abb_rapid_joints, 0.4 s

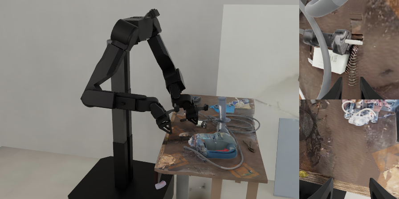R joints 23 20 -2 -110 -18 14 56, 373 -250 105, 47 17 -86, 33 -94 0, 45. L joints 26 -1 -80 67 19 81 -74, 468 40 41, 31 35 -88, 17 -94 -31, 21. Torso joints 19. Base. Camera 695 -1630 792, -28 90 -34, 95 30 0
T_ROB_R: MoveAbsJ [22.8,19.6,-1.5,-110.1,-17.9,14.3,56.4], vmax, fine, tool0;
T_ROB_R: g_MoveTo 44.8;
T_ROB_L: MoveAbsJ [26.4,-1.1,-79.7,67.3,19.2,80.8,-73.6], vmax, fine, tool0;
T_ROB_L: g_MoveTo 21.1;
Set_torso [18.6];
Set_base [0.0,0.0,0.0];

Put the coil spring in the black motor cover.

T_ROB_R: MoveAbsJ [22.8,19.6,-1.5,-110.1,-17.8,14.3,56.4], vmax, fine, tool0;
T_ROB_R: g_MoveTo 45.0;
T_ROB_L: MoveAbsJ [25.0,-0.6,-77.0,66.5,16.7,79.0,-74.5], vmax, fine, tool0;
T_ROB_L: g_MoveTo 21.2;
